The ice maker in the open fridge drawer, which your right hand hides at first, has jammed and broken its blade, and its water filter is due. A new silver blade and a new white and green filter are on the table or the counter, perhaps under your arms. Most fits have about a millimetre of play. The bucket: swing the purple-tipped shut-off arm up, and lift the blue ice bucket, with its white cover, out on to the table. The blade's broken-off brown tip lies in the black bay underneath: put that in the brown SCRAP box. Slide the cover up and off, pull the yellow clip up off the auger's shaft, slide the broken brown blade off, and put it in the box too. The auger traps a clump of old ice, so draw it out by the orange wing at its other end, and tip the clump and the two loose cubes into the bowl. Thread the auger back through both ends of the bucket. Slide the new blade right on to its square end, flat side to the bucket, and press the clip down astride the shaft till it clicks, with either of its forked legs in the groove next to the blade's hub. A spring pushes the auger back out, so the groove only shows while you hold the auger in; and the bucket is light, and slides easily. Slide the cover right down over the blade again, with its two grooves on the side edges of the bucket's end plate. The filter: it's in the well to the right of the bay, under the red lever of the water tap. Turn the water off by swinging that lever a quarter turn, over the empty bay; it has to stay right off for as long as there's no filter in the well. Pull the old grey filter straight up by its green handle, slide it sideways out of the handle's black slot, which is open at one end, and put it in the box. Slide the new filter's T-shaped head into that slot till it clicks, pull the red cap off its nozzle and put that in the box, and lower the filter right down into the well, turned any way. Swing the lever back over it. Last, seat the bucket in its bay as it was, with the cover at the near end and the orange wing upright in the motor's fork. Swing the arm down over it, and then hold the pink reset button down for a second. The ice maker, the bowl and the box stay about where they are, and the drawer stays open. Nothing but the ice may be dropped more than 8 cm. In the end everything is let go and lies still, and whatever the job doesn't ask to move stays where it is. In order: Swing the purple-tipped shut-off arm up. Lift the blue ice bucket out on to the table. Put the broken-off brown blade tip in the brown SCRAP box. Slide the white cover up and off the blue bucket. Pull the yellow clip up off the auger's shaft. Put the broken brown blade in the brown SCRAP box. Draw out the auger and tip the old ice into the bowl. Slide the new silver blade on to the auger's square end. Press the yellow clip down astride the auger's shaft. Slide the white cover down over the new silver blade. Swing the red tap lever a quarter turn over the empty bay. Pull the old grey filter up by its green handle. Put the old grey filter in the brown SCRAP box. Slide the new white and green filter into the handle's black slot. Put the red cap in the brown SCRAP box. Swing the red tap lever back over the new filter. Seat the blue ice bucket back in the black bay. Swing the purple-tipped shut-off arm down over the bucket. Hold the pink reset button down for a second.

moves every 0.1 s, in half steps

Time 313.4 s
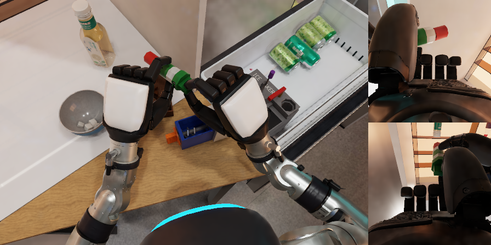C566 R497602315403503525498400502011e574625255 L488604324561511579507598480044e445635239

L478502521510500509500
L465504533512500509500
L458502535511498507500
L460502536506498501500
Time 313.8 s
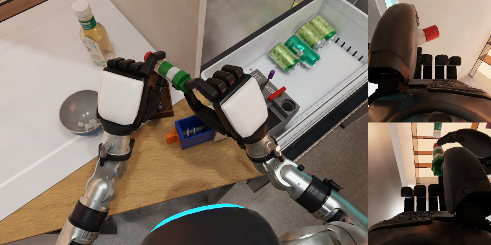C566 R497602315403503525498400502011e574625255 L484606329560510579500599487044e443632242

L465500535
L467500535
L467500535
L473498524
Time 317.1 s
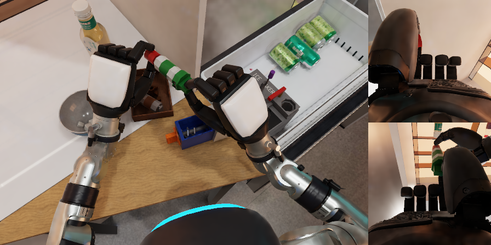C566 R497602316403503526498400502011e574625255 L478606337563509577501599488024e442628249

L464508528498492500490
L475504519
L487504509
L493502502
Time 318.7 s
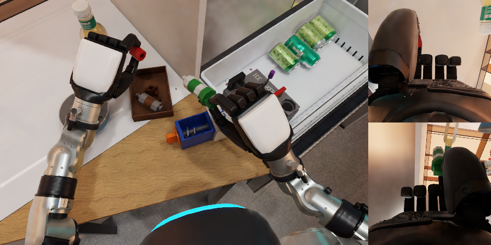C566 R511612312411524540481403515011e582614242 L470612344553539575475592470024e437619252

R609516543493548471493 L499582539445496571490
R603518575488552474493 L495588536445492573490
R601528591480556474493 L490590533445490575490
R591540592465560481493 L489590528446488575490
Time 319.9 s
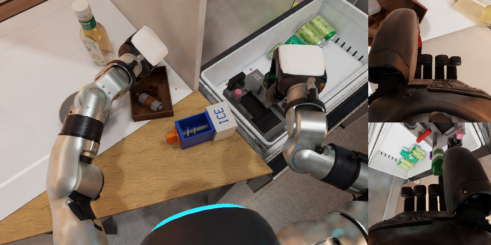C566 R550625340465580550518454587011e577603268 L471637354491593536430520431024e452601272

R627510527451576525493e474466547 L494500501
R634514535460578529493
R633514539468580529493
R612526538477570525493
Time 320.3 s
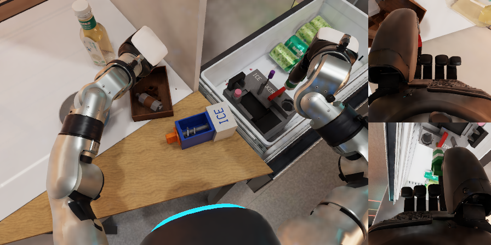C566 R569626347470584545560480577011e572599277 L471637354490593536430519431024e452600272

R593544531480558522493
R565560514487538511493
R542560504493522504493
R525556500500510498493
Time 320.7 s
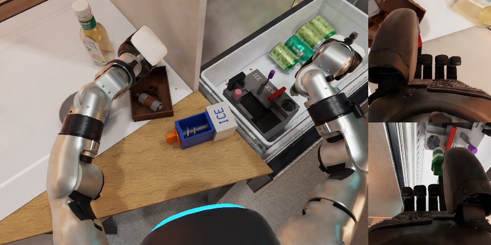C566 R577637350472585544575491566010e566602281 L471637354490593536430519431024e452600272

R516556502502506499493
R512532503
R509506504
R514492503
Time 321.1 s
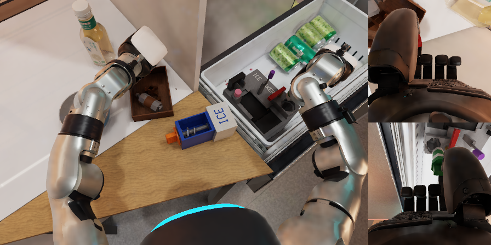C566 R577644350471585544575491565010e566606281 L471637354490593536430519431024e452600272

R512494501
R512494501
R510494500
R510494500
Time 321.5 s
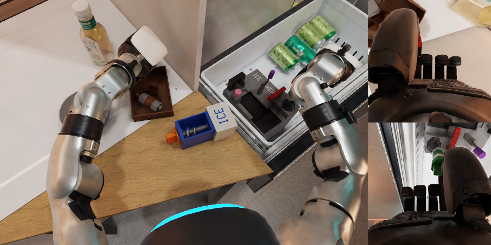C566 R578644350472585545576491564010e566606281 L471637354490593536430519431024e452600272

R508494500
R504496499
hold
hold
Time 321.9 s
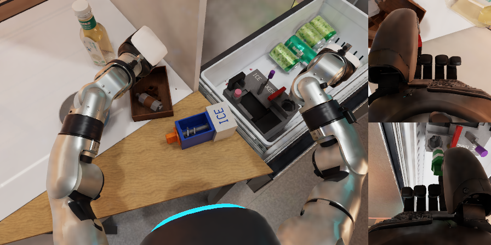C566 R579643350473585545576490564010e566606281 L471637354490593536430519431024e452600272

hold
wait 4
R499510496498504501493 L502512500
R498520491493510504493 L502522500
R498528491493510504493 L501532502
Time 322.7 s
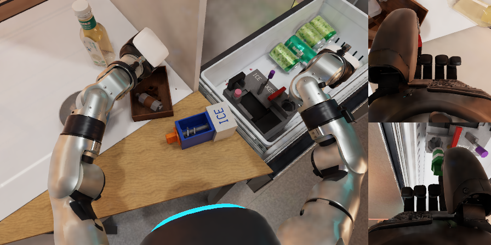C566 R579644350474585545578492562010e565606281 L472639354490593536430519432024e452601272

R500534492493508504493 L498536501
R501536496 L498536501
R501536496 L498534501
R499528498 L498524501
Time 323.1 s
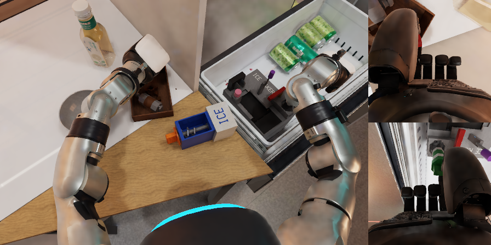C566 R579649349474586544580493560010e564608282 L472644354490593536430519432024e453603272

R497518497 L496514501
R497510497 L496508501502500500522
R497510497 L496506499502500500522
R497510497 L498506500502500500512
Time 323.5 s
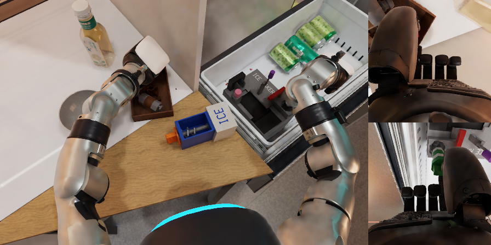C566 R579650349474586544580493560010e564609282 L472645354490592537429519432033e453604272

R497508497 L498504500500498498505
R499508498 L498504500
R498506500
hold
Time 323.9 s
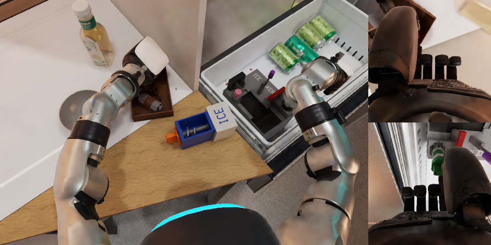C566 R579650349474586544580494560010e564609282 L471646354489592537430520431034e453605271

hold
hold
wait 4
R500504500
R500508500
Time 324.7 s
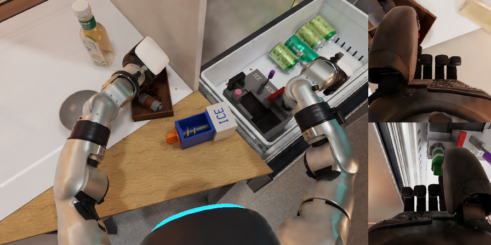C566 R579651349474586544580494560010e563609282 L472646354490592537430520431034e453605271

R500514500
R500518500498502501494
R500514498
R502514499
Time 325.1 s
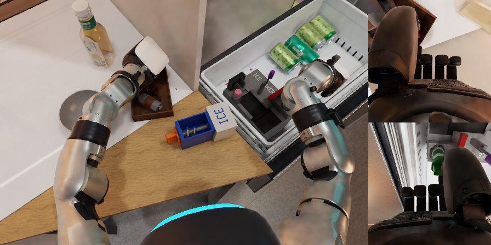C566 R579654349473586543580495559010e562610282 L472646354490592537430520431034e453605271

R502512500
R502514499
R502516499
R500518498
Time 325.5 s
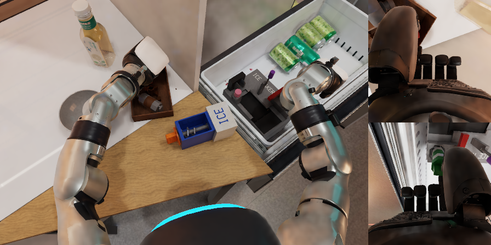C566 R579656349473586543580495559010e562611282 L472646354490592537430520431034e453605271

R500518498
R502516499
R502516499
R500518498
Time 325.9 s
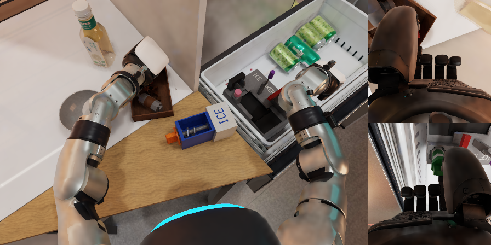C566 R579658349473586543581495559010e561613282 L472646354490592537430520431034e453605271

R500518498
R500518498
R502516499
R502518499
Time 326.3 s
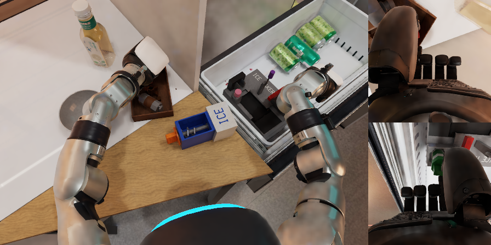C566 R579661349473586543581495559010e561614281 L472646354490592537430520431034e453605271

R500518498
R500518498
R500516498
R502518499
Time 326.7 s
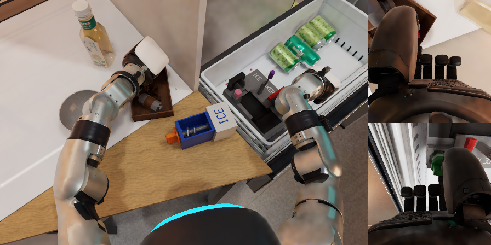C566 R579664349473586543581495559010e560615281 L472646354490592537430520431034e453605271

R500516498
R500518498
R500518498
R500518498
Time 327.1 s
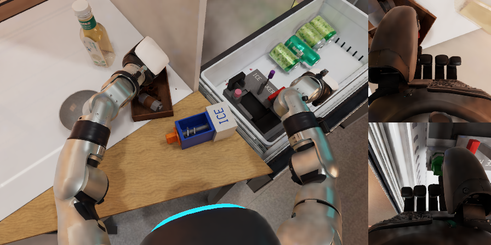C566 R579666349473586543581495559010e559616281 L472646354490592537430520431034e453605271

R500518498
R500518498
R500518498
R500518498
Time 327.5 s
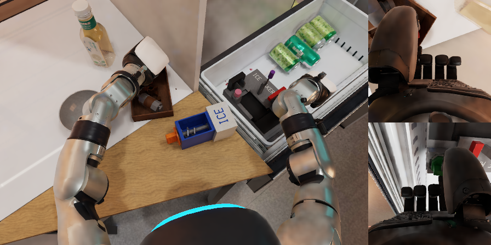C566 R579669349473586543581495559010e558617281 L472646354490592537430520431034e453605271

R500518498
R500516498
R500512498
R500500500500500500494
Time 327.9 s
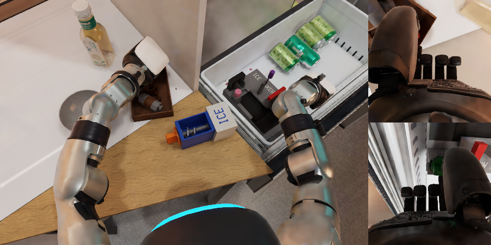C566 R579670349473586544581495558010e558618281 L472646354490592537430520431034e453604271

hold
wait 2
L498468500
L498438500
R500500500500500500523 L488424483495498495505
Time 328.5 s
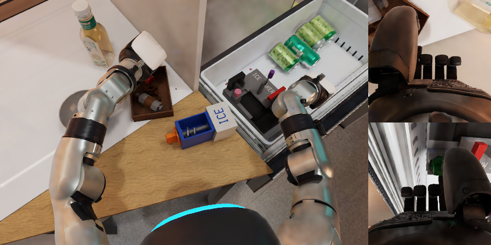C566 R579670349473586544581495559011e558618281 L470640354489592536431520430035e451602271

R500500500500500500523 L483430467488496489505
R500500500500500500515 L460444437478488480508
R502500500500500500506 L453454416472484472508
R500474500 L444458402471480466509
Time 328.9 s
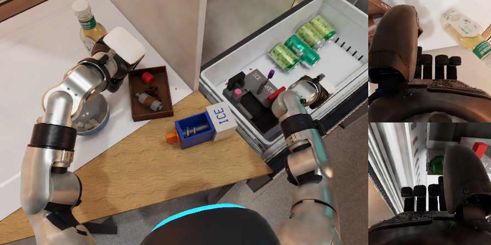C566 R579670349473586544581496559022e558617281 L459631343496597523442516420040e443599266

R500450500 L449464399469480466507
R495424505504488493511 L449466397471480466508
R485416511506476485511 L447466398472478464507
R458432529513458474522 L445466396472476464505
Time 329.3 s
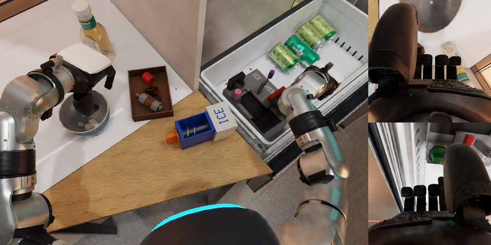C566 R579659350473586544577492563028e562614280 L449627327509599507456510411046e434599257

R433456545516446469519 L445468396473476467500
R416484556521442466512 L445470396473476467500
R415498561523442465505 L445472396475476467500
R443502540516462477505 L469478435485486476500
